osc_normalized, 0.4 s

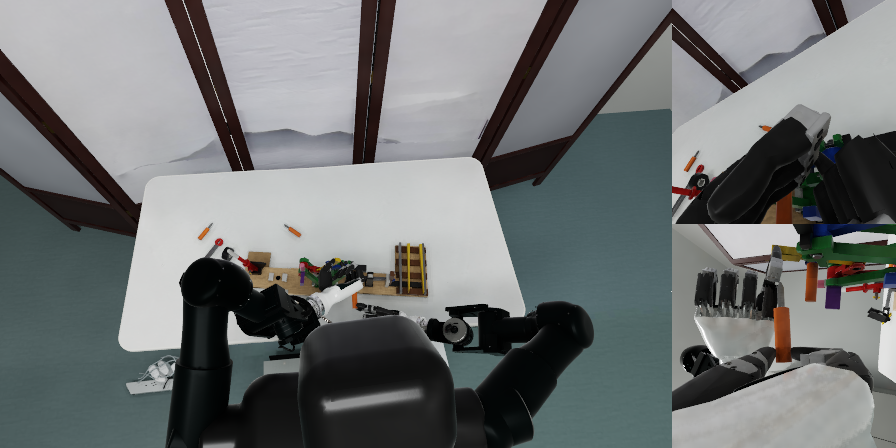R 287 -56 134, 48 78 40, 11 39 -91, 12, tips -18 144 184, -14 176 188, -25 143 149, -46 148 144, -68 151 138. L 395 -14 174, 89 16 -43, -10 -85 -52, 15, tips 45 123 189, 45 179 195, 49 130 149, 69 135 140, 89 138 130. Camera -7 12 1143, 47 -3 -88, -7 -100 0

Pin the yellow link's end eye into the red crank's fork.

[0.097, 0.299, -0.123, 0.167, 0.151, -0.098, 1.00, 0.000, 0.000, 0.000, 0.000, 0.000, 0.000, 0.000, 0.000, 0.000, 0.000, 0.000, 0.000, 0.000, 0.000, 0.000, 0.000, 0.000, 0.000, 0.000, 0.000, 0.000, 1.00, 0.000, 0.000, 0.000, 0.000, 0.000, 0.000, 0.000, 0.000, 0.000, 0.000, 0.000, 0.000, 0.000, 0.000, 0.000]
